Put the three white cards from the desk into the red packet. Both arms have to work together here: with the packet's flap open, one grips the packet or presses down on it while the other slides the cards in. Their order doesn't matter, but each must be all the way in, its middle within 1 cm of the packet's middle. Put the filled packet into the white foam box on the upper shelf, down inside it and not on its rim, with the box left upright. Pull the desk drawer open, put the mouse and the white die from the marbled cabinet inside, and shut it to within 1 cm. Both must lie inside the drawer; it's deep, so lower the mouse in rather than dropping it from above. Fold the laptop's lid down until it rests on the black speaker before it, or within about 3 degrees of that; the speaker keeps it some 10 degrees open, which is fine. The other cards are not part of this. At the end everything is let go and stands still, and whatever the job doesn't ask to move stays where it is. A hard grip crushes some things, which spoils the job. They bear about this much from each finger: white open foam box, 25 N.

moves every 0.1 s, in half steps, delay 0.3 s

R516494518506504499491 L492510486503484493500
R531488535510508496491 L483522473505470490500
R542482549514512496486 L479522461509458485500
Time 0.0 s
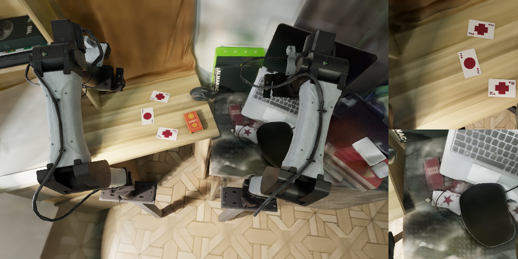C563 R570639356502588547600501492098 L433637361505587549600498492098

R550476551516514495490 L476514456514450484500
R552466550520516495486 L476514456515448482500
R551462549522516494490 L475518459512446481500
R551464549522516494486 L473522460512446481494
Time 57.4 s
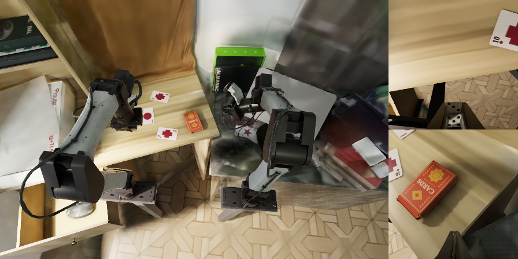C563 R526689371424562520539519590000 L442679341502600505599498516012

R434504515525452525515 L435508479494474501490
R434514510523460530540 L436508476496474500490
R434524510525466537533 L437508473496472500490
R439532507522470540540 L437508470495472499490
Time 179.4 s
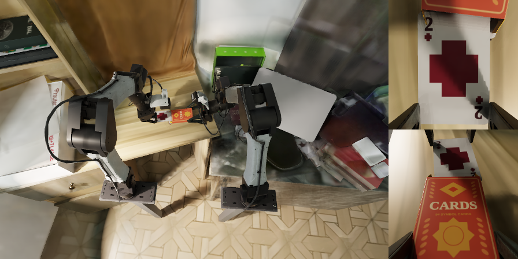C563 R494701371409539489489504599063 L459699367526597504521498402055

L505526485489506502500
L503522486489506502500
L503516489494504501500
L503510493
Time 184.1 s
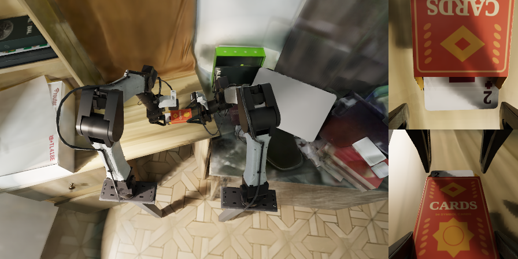C563 R493702371409540488489504599063 L468705369534594496511491401073

L480494491507504489500
L488492491507504493500
L493490493507504496500
L495492491507502496500
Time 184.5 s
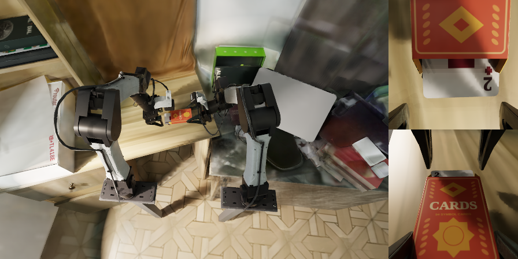C563 R493702371409540488489504599063 L465706369540592496511491401073

L494492494506502499500
L493490493506502499500
L493492497
L495496496
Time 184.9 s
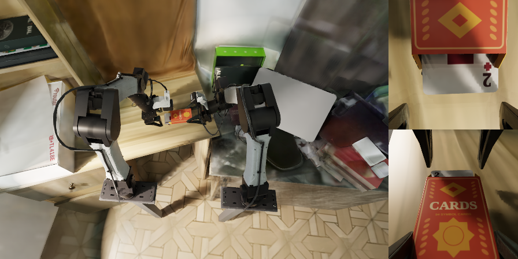C563 R493702371409540488489504599063 L465705368542591497510492401073

hold
hold
hold
hold
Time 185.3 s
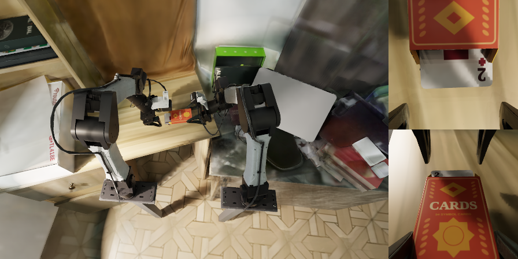C563 R493702371409540488489504599063 L464704367542591498509494401073

L498504501503500489472
L498510501503500477472
L504508500501500471468
L515504498501502471481
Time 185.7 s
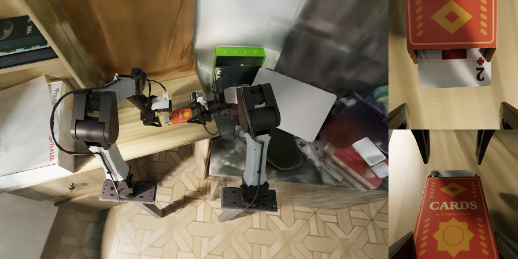C563 R493702371409540488489504599063 L464705368543590499509495401058

L531502497499502475489
L540504497496502479500
L546506498494502487500
L548508494492500491500
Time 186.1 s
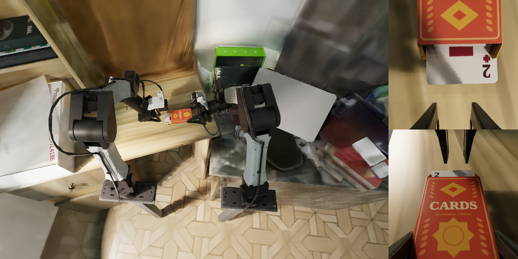C563 R493702371409540488489504599063 L464705369555584503510497400026

L547510492490500495500
L542510493489498497500
L536510494490498499500
L533508496490498499500
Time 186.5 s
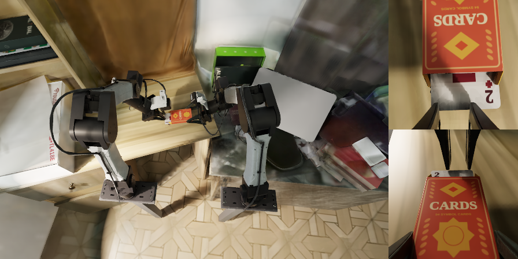C563 R493702371409540488489504599063 L470704370559581504508499400025

L526508496491496501500
L521508499491498501500
L516508500493498500500
L515508498
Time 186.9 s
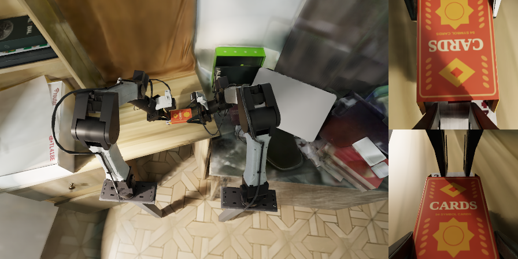C563 R493702371409540488489504599063 L474703369560580503508498400025

L498504497494500506500
L480502494494502513500
L460466496493502523513
L448428506499502533513
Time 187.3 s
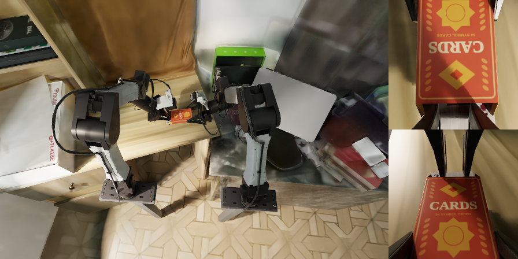C563 R493702371409540488489504599063 L474704369559580503510497401025

L434392526510502539521
L428376532514504543515
L445418529513504532507
L466464525512502523500
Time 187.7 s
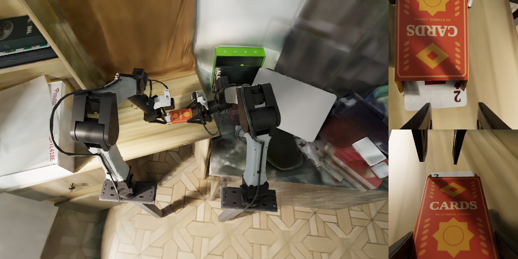C563 R493702371409541488489504599063 L468695365550587494509488401045

L481494514504502514500
L486498508502500511500
L490496511502500508500
L492496510501500506500
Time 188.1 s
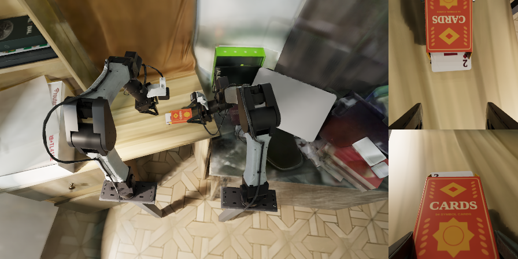C563 R493702371409541488489504599063 L463685368540592498509494401051

L494496509
L497500507
L499502503
L500504500
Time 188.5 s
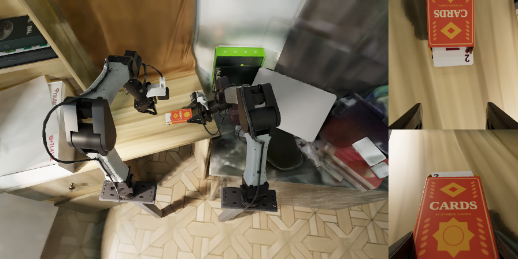C563 R493702371409540488489504599063 L462684368538593499509496401051

L500506500
L500506500
L500504500
L500502500
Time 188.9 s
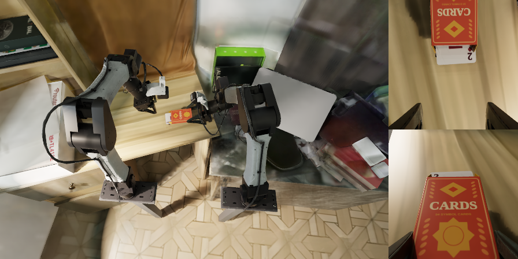C563 R493702371409540488489504599063 L462684369537593500509496400051

hold
hold
L504520500500500493493
L507542500501500486493
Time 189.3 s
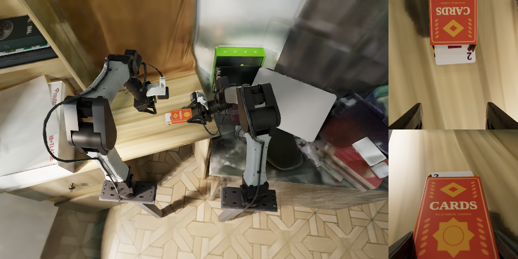C563 R493702371409540488489504599063 L462684369537593499509495401051

L510562494499500479489
L514572480493500474492
L517570478494502471488
L520568479496502470492
L521564478494502471490
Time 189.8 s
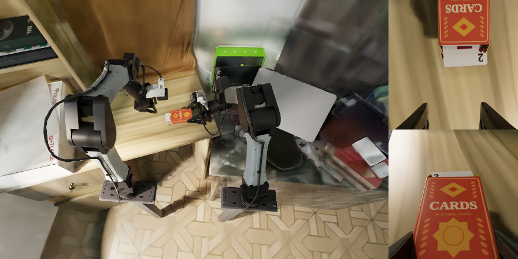C563 R493702371409540488489504599063 L461691371543590502510498401038

L523560477494502471494
L524550478495502477500
L525542475494502483500
L529526478494502487500
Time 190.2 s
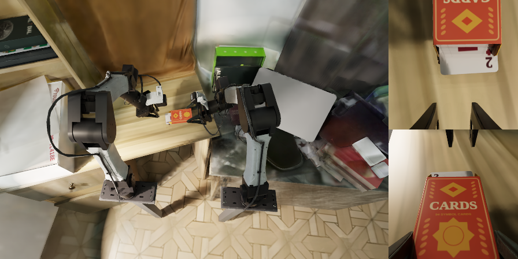C563 R493702371409540488489504599063 L462702371553585503510498400025

L530516480494502490500
L533508482493500493500
L540508480493500493500
L542506481493500493500
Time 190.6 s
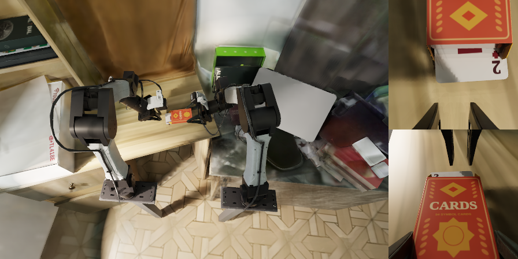C563 R493702371409540488489504599063 L464706371557582504509498400025

L541506479491498494500
L539504479491498494500
L537502480491498494500
L534500479491498494500
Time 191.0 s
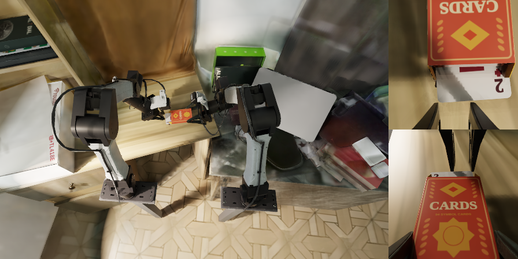C563 R493702371409540488489504599063 L468706371557582504508499400025

L535500481492498495500
L531498481492500495500
L527498483495500496500
L520498487
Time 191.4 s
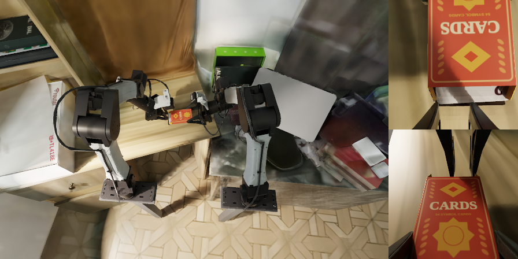C563 R493702371409540488489505599063 L472705371558582503509497400025

L516498488
L497494488497500502500
L480492486497500507500
L462454488497500518513
